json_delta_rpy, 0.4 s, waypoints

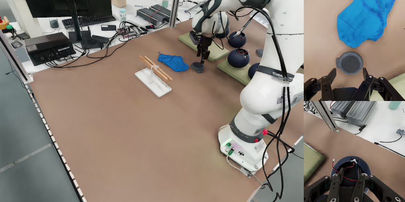R 828 -250 97, 35 32 -88, 56 -83 -7, 44. L 484 226 65, -5 3 -100, 85 -52 -6, 76. Camera -35 1135 764, 46 -46 -76, -63 -77 9

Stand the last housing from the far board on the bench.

{"right": {"position": {"x": -0.8, "y": -0.8, "z": -1.9}, "rotation": {"roll": -0.1, "pitch": 0.2, "yaw": -0.1}}, "left": {"position": {"x": 0.8, "y": -0.2, "z": -0.9}, "rotation": {"roll": -0.1, "pitch": 0.0, "yaw": 0.0}}}
